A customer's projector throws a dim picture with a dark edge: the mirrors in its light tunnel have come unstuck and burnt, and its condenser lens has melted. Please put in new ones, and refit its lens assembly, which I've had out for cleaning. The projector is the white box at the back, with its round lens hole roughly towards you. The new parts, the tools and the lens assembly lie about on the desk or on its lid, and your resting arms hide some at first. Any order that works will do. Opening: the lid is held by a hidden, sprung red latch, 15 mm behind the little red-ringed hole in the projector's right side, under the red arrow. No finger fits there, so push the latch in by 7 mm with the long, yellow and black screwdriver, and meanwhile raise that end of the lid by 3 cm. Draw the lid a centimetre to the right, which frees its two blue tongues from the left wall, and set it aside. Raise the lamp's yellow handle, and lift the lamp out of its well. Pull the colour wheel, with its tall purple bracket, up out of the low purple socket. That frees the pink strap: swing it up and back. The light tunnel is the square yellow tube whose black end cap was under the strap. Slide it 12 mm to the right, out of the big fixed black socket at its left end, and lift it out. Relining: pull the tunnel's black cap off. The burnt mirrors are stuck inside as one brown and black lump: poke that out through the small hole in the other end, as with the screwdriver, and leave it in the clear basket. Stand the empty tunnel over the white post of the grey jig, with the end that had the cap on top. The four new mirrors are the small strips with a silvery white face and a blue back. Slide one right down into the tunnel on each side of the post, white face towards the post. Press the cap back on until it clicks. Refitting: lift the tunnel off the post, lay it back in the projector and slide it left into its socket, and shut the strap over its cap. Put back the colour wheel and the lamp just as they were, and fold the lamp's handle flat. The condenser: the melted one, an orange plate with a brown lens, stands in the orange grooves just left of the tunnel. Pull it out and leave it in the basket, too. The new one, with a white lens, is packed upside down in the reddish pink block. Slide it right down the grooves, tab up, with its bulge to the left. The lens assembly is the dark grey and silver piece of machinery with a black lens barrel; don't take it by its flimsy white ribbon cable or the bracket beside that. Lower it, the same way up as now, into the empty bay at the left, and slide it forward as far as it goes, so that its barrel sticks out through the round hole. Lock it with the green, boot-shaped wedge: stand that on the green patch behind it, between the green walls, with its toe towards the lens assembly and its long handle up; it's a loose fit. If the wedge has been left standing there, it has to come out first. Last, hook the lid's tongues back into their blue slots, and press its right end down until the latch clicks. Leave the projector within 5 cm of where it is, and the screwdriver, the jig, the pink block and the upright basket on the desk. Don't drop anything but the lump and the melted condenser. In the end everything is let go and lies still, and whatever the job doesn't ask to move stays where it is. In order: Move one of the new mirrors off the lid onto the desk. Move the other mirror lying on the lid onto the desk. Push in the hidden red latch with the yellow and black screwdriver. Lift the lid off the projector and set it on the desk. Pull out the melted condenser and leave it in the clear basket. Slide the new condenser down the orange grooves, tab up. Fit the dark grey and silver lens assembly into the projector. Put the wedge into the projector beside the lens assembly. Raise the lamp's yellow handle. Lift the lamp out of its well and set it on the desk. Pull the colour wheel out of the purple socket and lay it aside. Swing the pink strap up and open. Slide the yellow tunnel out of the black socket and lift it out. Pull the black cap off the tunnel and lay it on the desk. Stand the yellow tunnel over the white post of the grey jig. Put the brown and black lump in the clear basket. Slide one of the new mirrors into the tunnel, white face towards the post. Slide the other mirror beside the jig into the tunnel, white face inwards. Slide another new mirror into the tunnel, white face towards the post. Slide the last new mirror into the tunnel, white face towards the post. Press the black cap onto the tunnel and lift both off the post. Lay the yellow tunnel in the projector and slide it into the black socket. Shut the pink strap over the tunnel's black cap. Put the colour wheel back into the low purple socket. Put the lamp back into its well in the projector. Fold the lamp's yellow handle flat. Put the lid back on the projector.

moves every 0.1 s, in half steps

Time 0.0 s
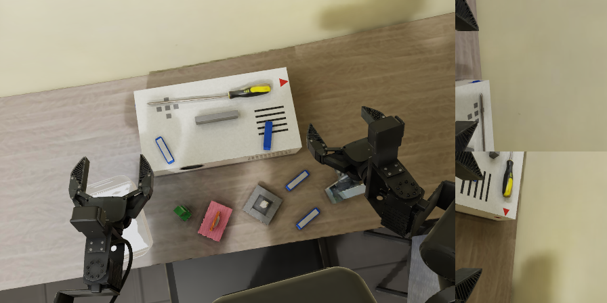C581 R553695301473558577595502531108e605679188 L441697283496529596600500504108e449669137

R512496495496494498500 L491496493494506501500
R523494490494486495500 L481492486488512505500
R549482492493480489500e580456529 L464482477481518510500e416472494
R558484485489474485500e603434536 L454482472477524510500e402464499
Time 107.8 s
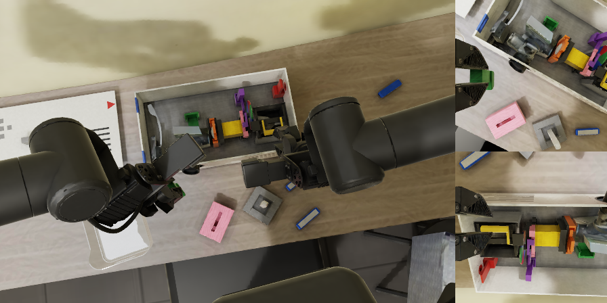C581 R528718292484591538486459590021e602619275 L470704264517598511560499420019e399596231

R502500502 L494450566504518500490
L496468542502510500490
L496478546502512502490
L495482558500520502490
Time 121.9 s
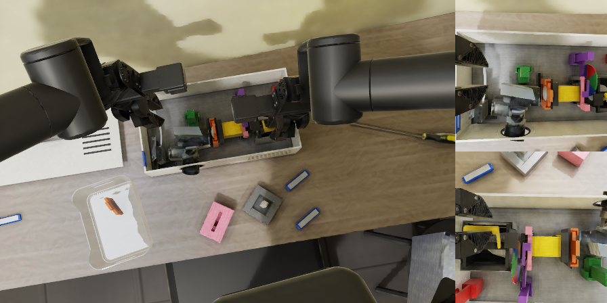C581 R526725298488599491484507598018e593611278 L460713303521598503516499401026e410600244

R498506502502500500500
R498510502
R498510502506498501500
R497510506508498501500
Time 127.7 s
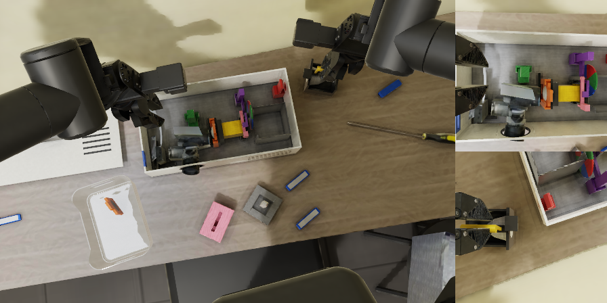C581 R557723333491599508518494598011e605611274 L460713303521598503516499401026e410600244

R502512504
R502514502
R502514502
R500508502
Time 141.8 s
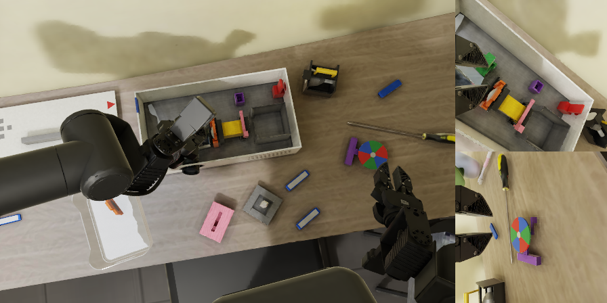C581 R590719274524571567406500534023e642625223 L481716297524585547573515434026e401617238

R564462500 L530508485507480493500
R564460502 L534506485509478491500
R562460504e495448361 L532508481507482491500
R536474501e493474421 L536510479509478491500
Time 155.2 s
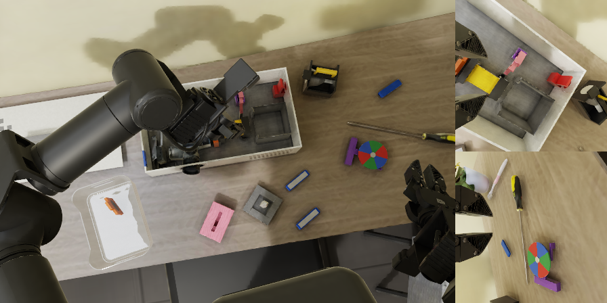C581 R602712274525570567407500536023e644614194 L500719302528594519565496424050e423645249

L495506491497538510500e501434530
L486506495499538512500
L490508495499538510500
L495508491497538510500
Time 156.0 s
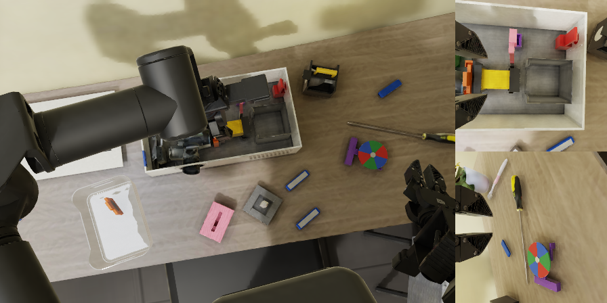C581 R602712274525570567407500536023e644614194 L497722301522598504518500402050e426625257

L495504493498506504500
L501504492
L501504494
L503504494
L503504494
L503502492
L503502492
L503504492
L501504492
L501504492
L503502492
L501502494
L501504494
L501504494
L501504492
L503504492
L501504494
L501504494
L501504494
L501504492
L501504492
L503502494
L503502494
L503502494
L505514494
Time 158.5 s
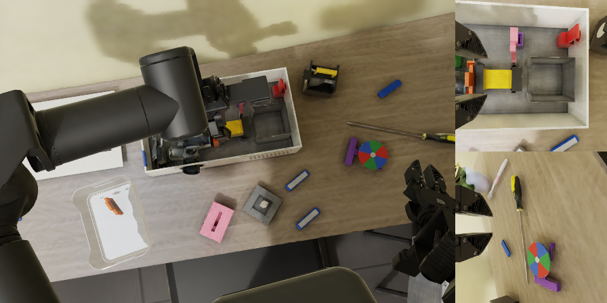C581 R602712274525570567407500536024e644614194 L497722301521598504517500401050e426624257

L507526493
L511544493
L515554493
L515556491
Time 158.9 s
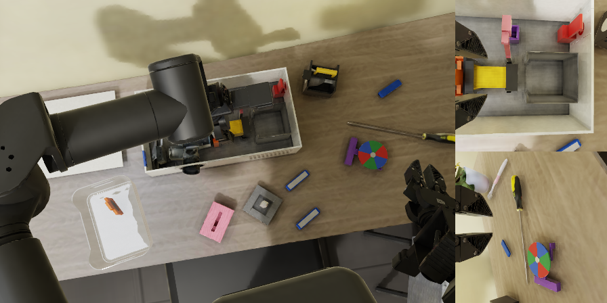C581 R602712274525570567407500536024e644614194 L499730300521598504517500401050e429629258

L513552493498502502500
L509540495
L507530495
L502516496498500500460
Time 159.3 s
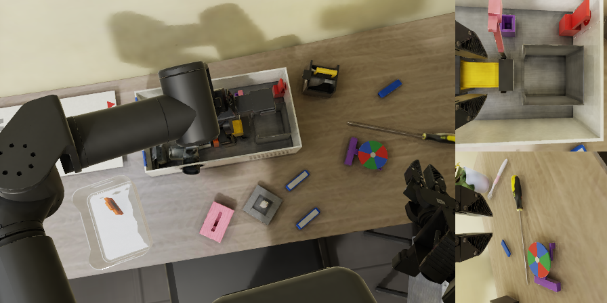C581 R602712274525570567407500536024e644614194 L500737300520598503516499401046e432632258

L502506496498500500460
L502502498500500500460
L502502496500500500469
L502502496498500500469
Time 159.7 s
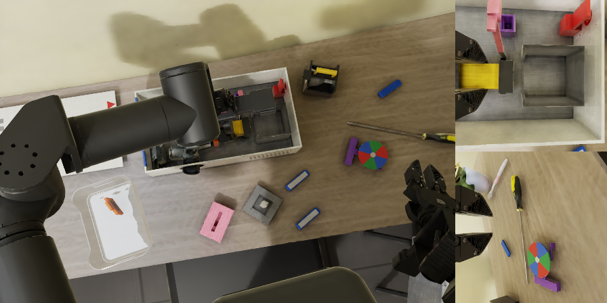C581 R602712274525570567407500536024e644614194 L500737300520598503516500401033e432633258

L502502496498500500469
L504502496
L508502497
L512502497
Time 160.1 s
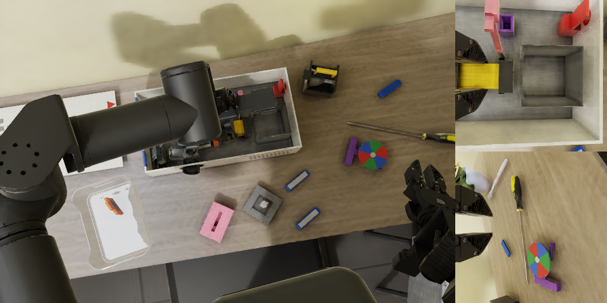C581 R602712274525570567407500536024e644614194 L501737300520598503516499401033e433633258

L516502497
L516502497
L516502497
L510502497
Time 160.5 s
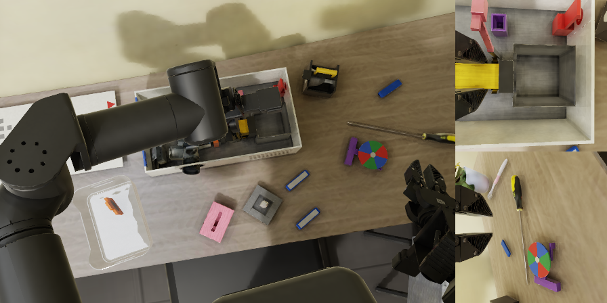C581 R602712274525570567407500536024e644614194 L504737300520598503516499401033e435633259

L506502497
L502496496
L502490496
L502474498
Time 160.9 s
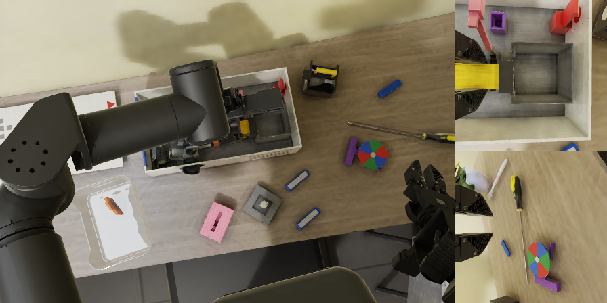C581 R602712274525570567407500536024e644614194 L504736300520598502516499401033e435633259

L500462502
L500444502e486480499
L502432500e484474499
L504424504
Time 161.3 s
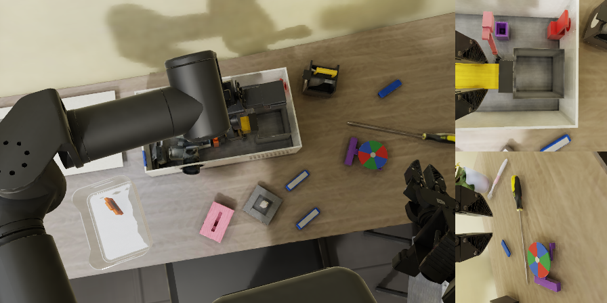C581 R602712274525570567407500536024e644614194 L504727300520598502517499401033e433629259

L502424504
L500454504
L502482502
hold
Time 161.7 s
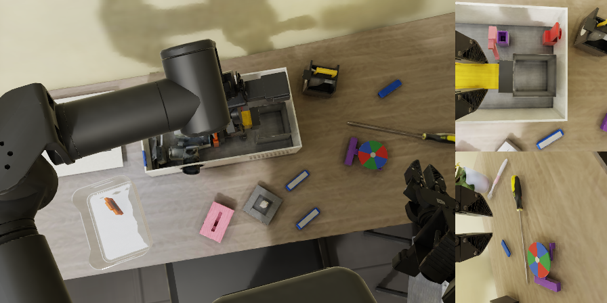C581 R602712274525570567407500536024e644614194 L504718300520598502516499401033e432624260

hold
hold
hold
hold
R484498495501498510533 L508496477499504490490
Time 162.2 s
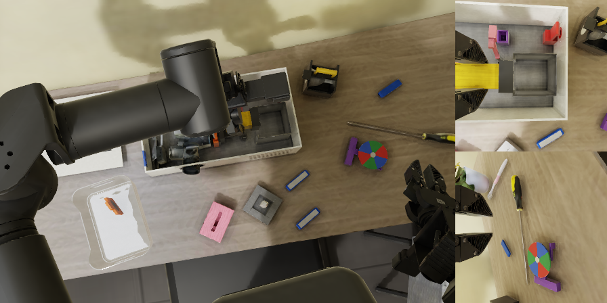C581 R601712275524570567406498535027e644614194 L505717299521598502516499401033e431624259

R469494491502494518533 L516494453498506482490
R463490483502494522525 L520492438496506478490
R459490482502494524509 L524490430494508473490
R459490482500492524500 L524490432494508473490
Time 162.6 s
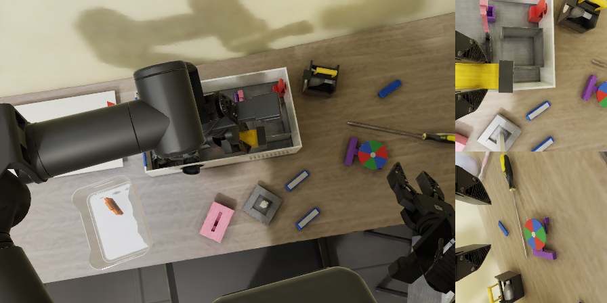C581 R593710272507572569406482529056e643610188 L508715287537593498510494401033e420627253

R459490482500492522500 L522492430494508475490
R459490482500492522500 L525490428494508473490
R457490482500494524500 L522490430494508473490
R459490482498494524500 L522490430494508475490
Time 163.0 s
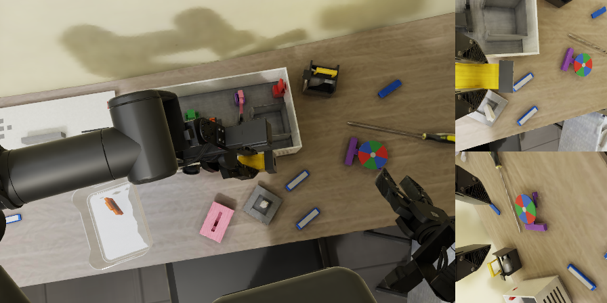C581 R583708269491572569409465524056e642606185 L513713274553584492503489401033e410631245

R457490482498492524500 L523490428494508475490
R457490482498492524500 L523492428494508475490
R450488479497490528500 L512498457497504486490
R440486476497488534500 L504502482
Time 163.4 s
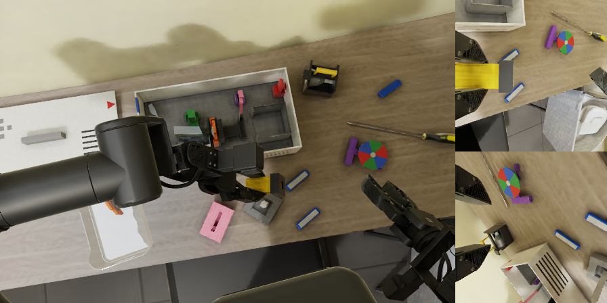C581 R572705265471568567417447518056e641603184 L516711263563577487498486401033e405634239

R436484476495488536500
R436486476493486533500
R436486476493486533500
R436486476493486533500
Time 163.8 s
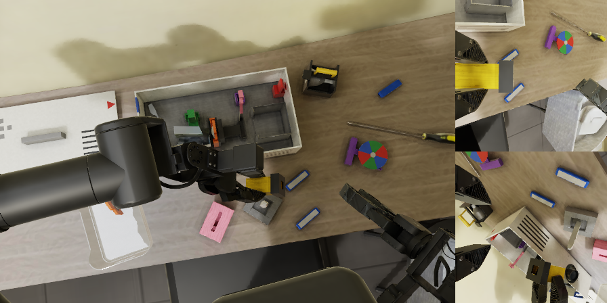C581 R558701260448560560432428513056e641603186 L516711263563577488497486401033e405634239

R436486476491484533500
R436486476491484533500
R439490482491486529500e511532529
R447494487492488523500e511534531
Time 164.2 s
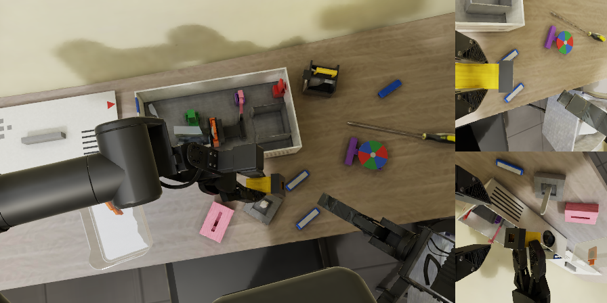C581 R545699256429550550449415513056e643607192 L517711263563577488497486401033e405634238

R457492492494490520500
R476498494497494512500
R484508505
R483512510
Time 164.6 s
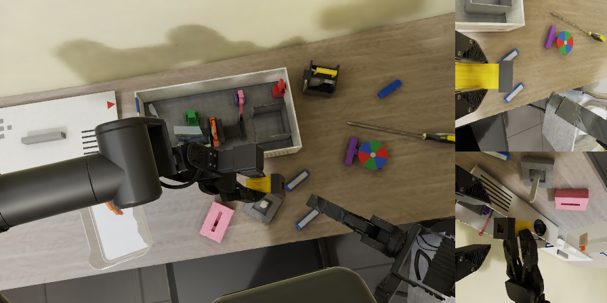C581 R539699256424546546455412513056e645611197 L517711263563577488497486401033e405635238

R481510510
R485510507
R489510507
R489508505
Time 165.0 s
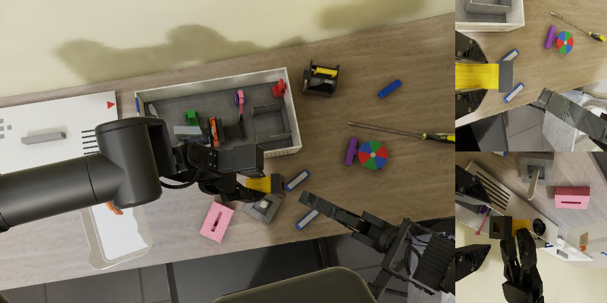C581 R536700257424546546455412512056e645615203 L517711263563577488497486401033e405635238

R489508505
R489508505
R493508505
R498504504
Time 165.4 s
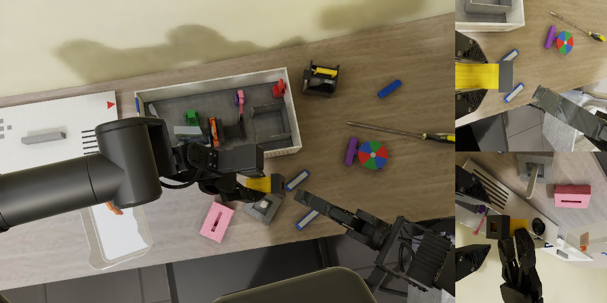C581 R534701258424545546455412512056e645617207 L517711263563577488497486401033e405635238

hold
hold
hold
R494508503
R483512509
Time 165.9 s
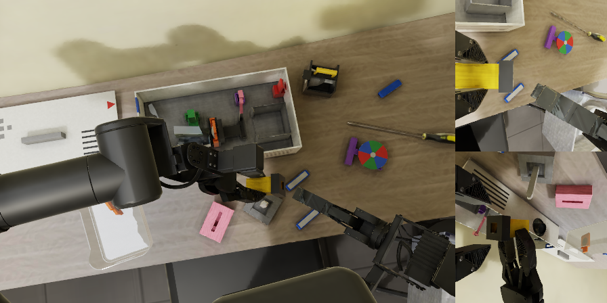C581 R534702259424546547455412513056e645618210 L517711263563577488497486401033e405635238

R473518510
R469518509
R473516506
R478514504
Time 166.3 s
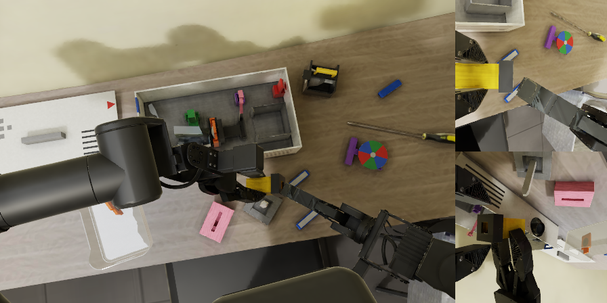C581 R528705262424545547455412513056e644624221 L517711263563577488497486401033e405635238

R484514505
R486512503498498502500
R488510501
R490506503
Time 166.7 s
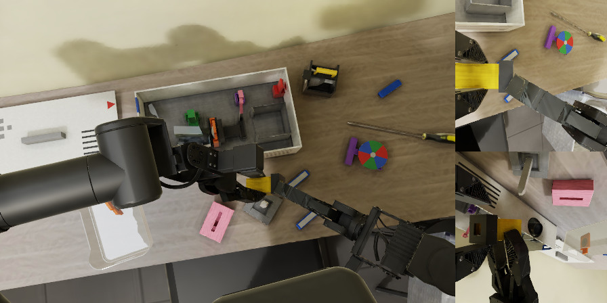C581 R525707262423545546455411513056e642627227 L517711263563577488497486401033e405635238

R491506505
R491508505
R491506505
R494504501500500500460
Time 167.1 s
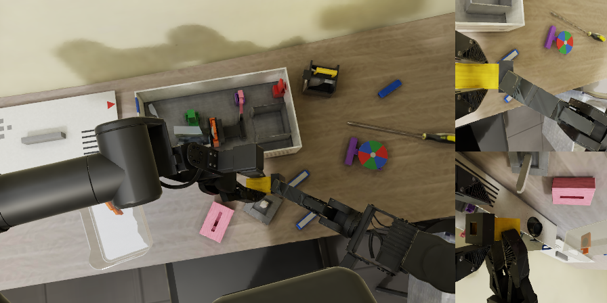C581 R524708263423545546456411513056e640628231 L517711263563577488497486401033e405635238

R500502500500500500460
R502502500500500500460
R502502500500500500460
R500502500500500500460
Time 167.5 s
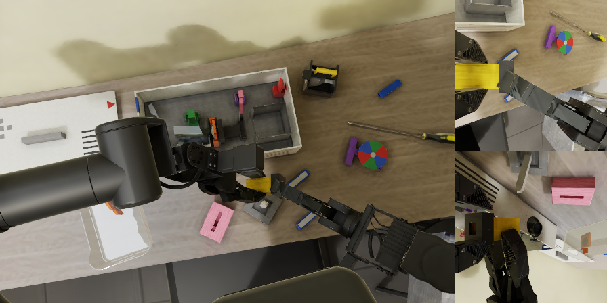C581 R524708263423545546456411513041e640628231 L517711263563577488497486401033e405635238

R500502500500500498460
hold
hold
hold
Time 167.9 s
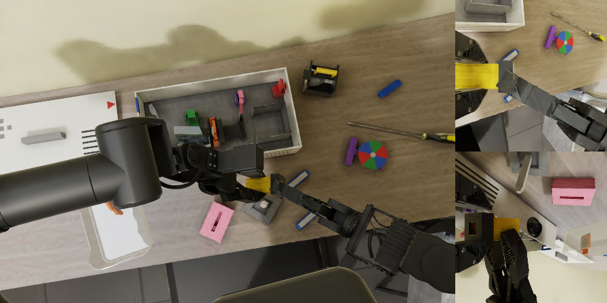C581 R523708263423545546455412513041e640628231 L517711263563577488497486401033e405635238

hold
R506500501
R510498501
R514494501
R518494504
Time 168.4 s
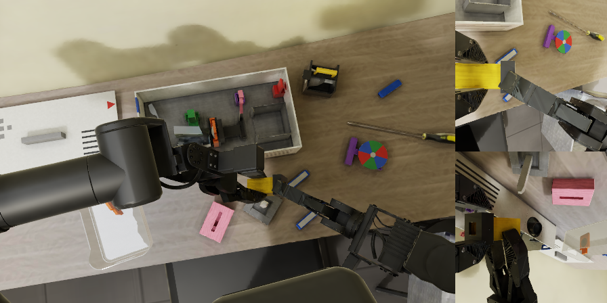C581 R525707263423545545455412513041e642626227 L517711263564576488497486401033e405635238

R536486505 L498502504
R548480504
R560492507505502488490
R562506508512502479490
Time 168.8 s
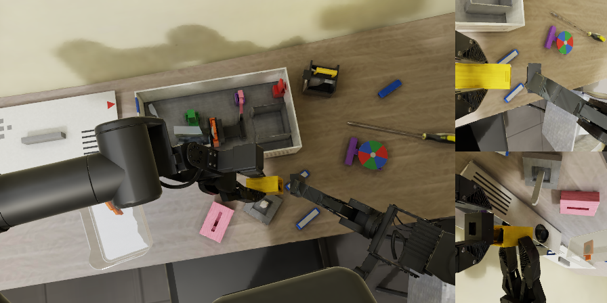C581 R535706263426549546450414511041e645620213 L517711263563576488498486401033e405635238

R558522499513500471490
R555534491511500467490
R551536489511498465490
R551540487509498465490
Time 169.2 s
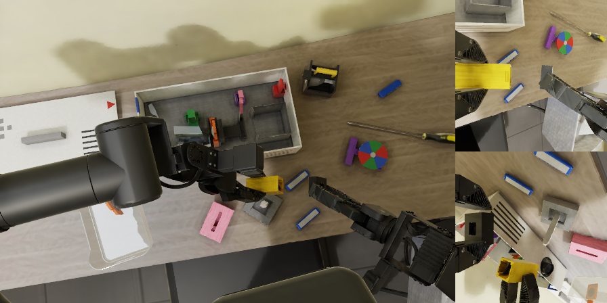C581 R547713263440562551430429503041e645617206 L517711263563577488498486401033e405635239

R551540487507496465490
R551540487507494465490
R553540489505494464490
R553542489505494464490
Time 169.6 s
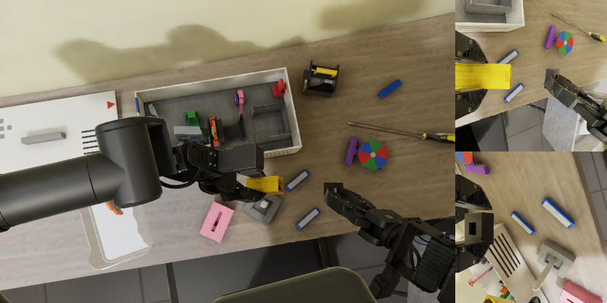C581 R558721261456573553413450497041e645616205 L517711263563577488498486401033e405635239

R553540489505492462490
R551542487501492462490
R549542486499490464490
R549540490501490464490
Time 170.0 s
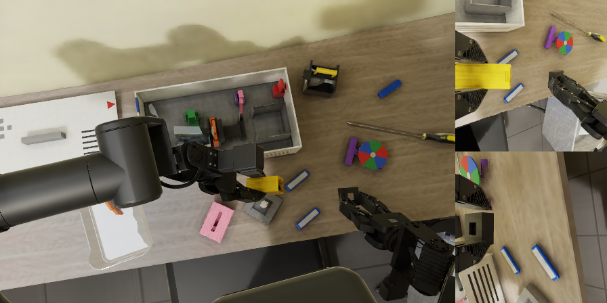C581 R569730259475582552403476491041e645617207 L517711263563577488498486401033e405635239

R551538491501490464490
R543536488497490468490e498514518
R529526493498492480490
R512524503501494490490
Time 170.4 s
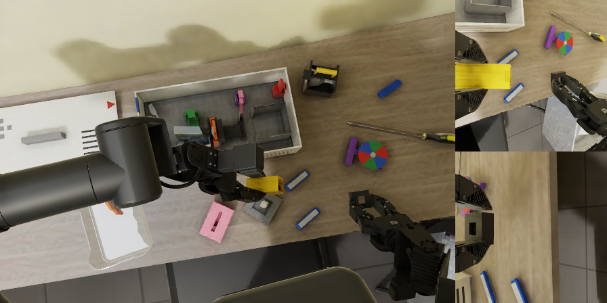C581 R577735257488585551401494486041e645619210 L517711263563577488498486401033e405635239

R510530499499498492490
R506528497499498494490
R504524496
R504520498500498498490
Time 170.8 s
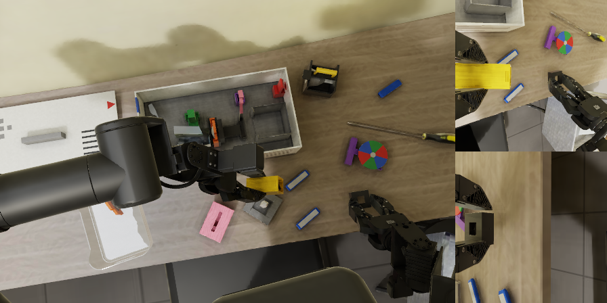C581 R578741257491586551401498485041e644623218 L517711263563577488498486401033e405635239

R504514496
R500512496
R500514496
R500516496
